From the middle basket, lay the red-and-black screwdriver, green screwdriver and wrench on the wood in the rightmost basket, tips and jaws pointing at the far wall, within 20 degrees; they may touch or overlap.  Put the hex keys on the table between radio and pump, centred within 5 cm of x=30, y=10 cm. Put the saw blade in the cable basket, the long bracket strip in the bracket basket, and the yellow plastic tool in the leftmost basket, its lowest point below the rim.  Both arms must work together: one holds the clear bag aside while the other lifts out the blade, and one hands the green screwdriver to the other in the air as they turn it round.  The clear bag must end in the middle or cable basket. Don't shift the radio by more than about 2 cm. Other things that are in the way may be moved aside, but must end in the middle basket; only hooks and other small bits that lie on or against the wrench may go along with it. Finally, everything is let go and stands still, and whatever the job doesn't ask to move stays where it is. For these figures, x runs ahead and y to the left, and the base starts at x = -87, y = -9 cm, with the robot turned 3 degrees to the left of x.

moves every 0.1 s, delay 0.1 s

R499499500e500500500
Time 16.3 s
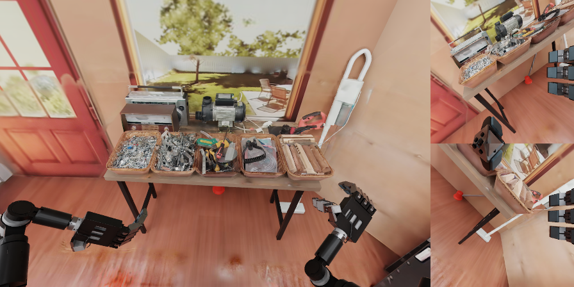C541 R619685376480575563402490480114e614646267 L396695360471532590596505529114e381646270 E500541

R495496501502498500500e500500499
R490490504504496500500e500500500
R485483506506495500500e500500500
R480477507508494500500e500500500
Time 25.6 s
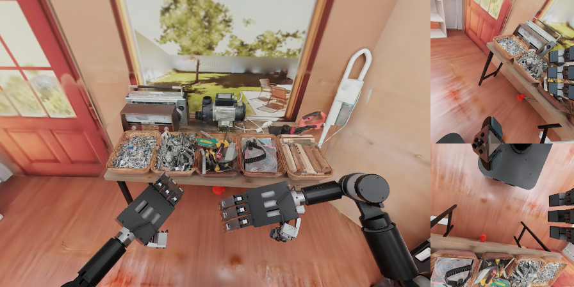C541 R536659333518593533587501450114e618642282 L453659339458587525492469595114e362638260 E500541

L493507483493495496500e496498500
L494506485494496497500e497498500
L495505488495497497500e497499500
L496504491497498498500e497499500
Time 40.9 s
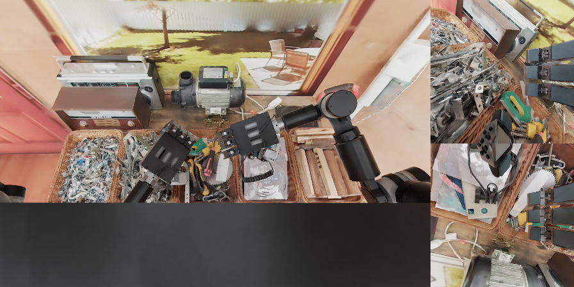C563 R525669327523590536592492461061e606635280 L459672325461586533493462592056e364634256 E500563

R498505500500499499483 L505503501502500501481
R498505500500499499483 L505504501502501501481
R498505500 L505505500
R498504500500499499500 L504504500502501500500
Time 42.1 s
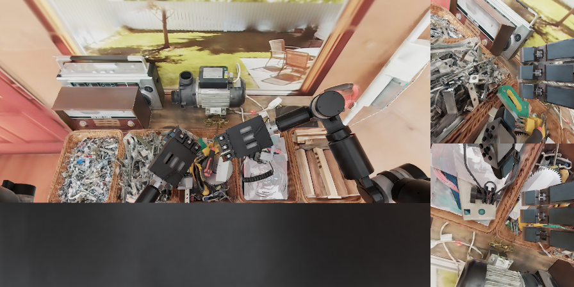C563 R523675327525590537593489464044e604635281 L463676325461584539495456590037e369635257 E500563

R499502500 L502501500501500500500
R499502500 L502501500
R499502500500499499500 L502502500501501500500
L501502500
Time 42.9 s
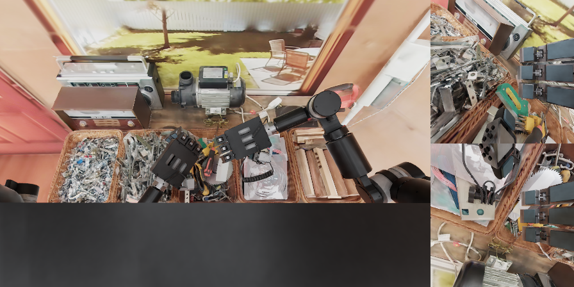C563 R523676327525590537593488466044e603635282 L464678325461583541496454589037e371636258 E500563

R500502500
hold
hold
hold
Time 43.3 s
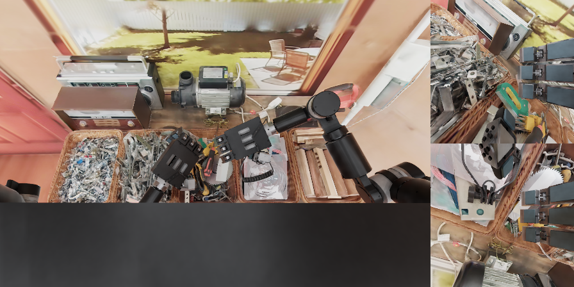C563 R523676327525589537593489466044e603635282 L465678325461582541496454589037e371636258 E500563

hold
L500506500
L500512500
L500514500
L500512500
L500510500
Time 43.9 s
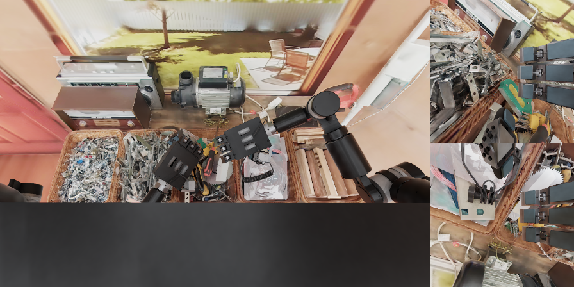C563 R523676327525589537593489466044e603635282 L465683325461583541496454589037e373636258 E500563

L500509501
L499508501
L500507500
L500507500
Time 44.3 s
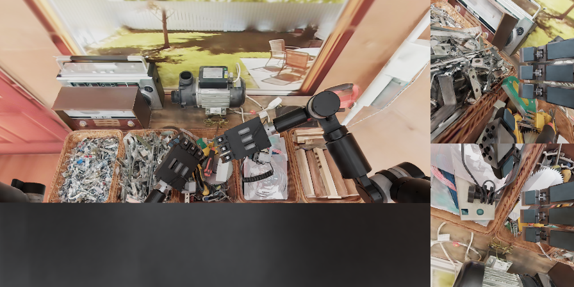C563 R523676327525589537593489466044e603635282 L465687325461582541496454589037e374636258 E500563

L500507500
L500505500
L500505500
L500505500
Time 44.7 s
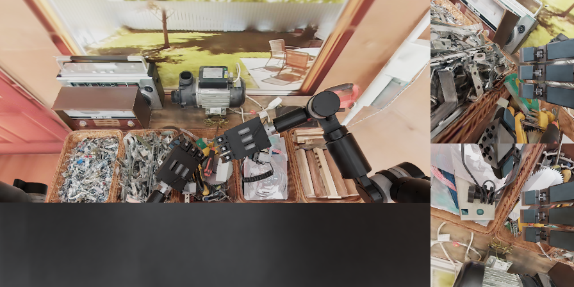C563 R523676327525589537593489466044e603635282 L465689325461582541496454589037e376637258 E500563

L500504500
L500504500
L500504501
L500503501
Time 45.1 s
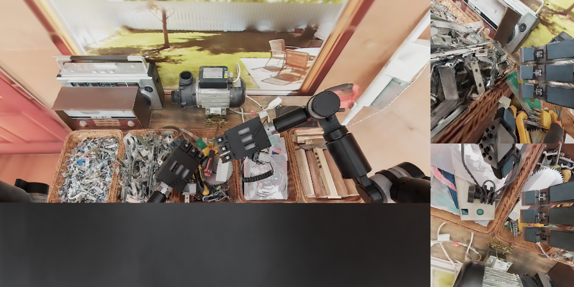C563 R523676327525589537593489466044e603635282 L465691325461582541496454589037e376637259 E500563

L500502500
L500502500
L499503500
L499503500
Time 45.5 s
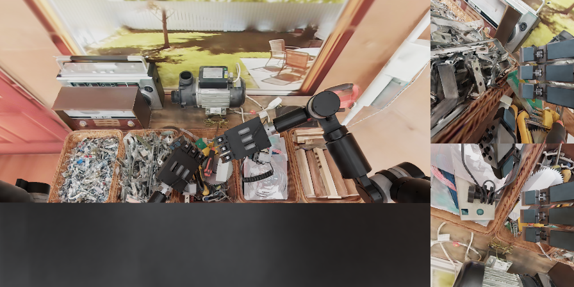C563 R523676327525589537593489466044e603635282 L465693325461582541496454589037e377637259 E500563

L500502500
L500502500
L500502500
L500502500
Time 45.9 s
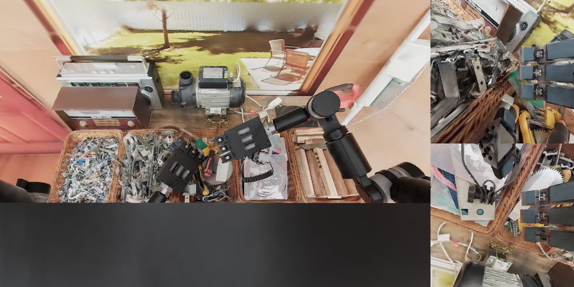C563 R523676327525589537593489466044e603635282 L464694325461582541496454589037e378637259 E500563

L500502500
L500503500
L500503500
hold
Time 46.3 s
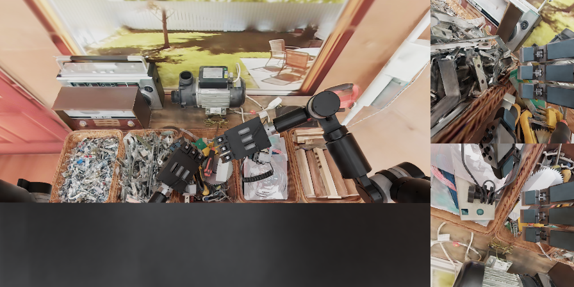C563 R523676327525589537593489466044e603635282 L464695325461582541496454589037e378637259 E500563

hold
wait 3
L500501501
L500501502
L500501502
